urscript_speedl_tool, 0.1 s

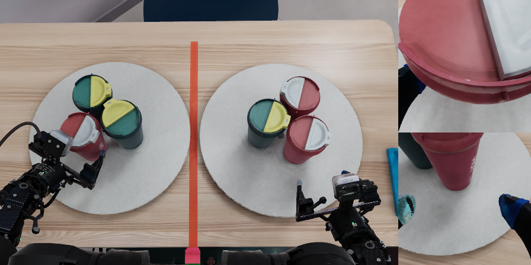R 247 848 199, -18 50 85, 98 1 20, 90. L -262 877 289, 45 49 75, 86 1 -52, 88. Camera 964, -1 94 34, 100 1 0

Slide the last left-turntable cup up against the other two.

speedl(in_tool([0.000, 0.000, 0.000, 0.00, 0.00, 0.00]), a=5) # right
rq_move(0) # right
speedl(in_tool([-0.004, -0.004, -0.015, 0.00, 0.00, 0.00]), a=5) # left
rq_move(0) # left
